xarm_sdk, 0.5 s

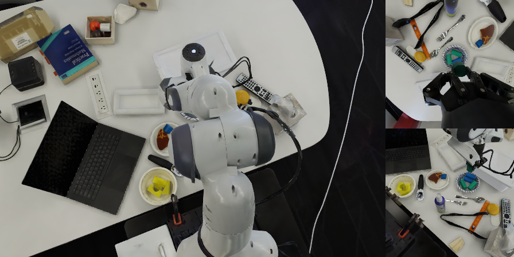R 568 -128 200, 2 -2 -100, 17 99 -2, 40. Camera 97 49 1443, 26 -9 -96, -35 -94 -1
arm.set_servo_cartesian([568.4, -127.7, 199.8, -178.9, 1.2, 170.4])
arm.set_gripper_position(390)

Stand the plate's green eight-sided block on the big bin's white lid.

arm.set_servo_cartesian([671.5, -257.8, 211.4, -180.0, 0.5, 170.7])
arm.set_gripper_position(0)
